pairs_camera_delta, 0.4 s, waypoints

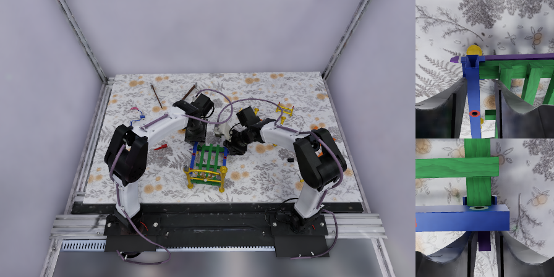R 98 52 1027, -59 33 74, 17 -84 51, 18. L -43 17 1002, 10 26 96, 99 10 -13, 29. Camera 949, -2 -51 -86

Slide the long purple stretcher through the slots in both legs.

R: position x=+1 y=+3 z=-1 rotation rx=-0.9 ry=+0.4 rz=-0.2 grip=-1 | L: position x=-23 y=-1 z=-31 rotation rx=-2.1 ry=-2.7 rz=+6.4 grip=-1
